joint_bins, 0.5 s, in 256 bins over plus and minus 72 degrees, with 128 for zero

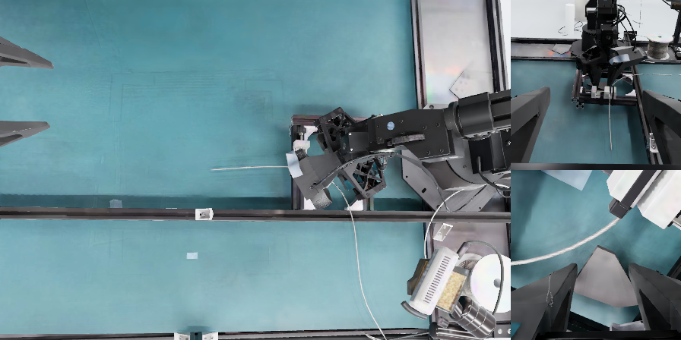R joints 4 -6 56 1 40 -27, -13 -245 32, 1 0 -100, 87 50 1, 36. L joints 0 -55 70 -1 -12 1, 4 184 298, 2 -100 -4, -100 -2 1, 64. Camera -162 3 810, 16 -13 -98, 0 -99 13

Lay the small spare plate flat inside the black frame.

128 131 129 128 125 128 70 128 128 128 128 128 128 255
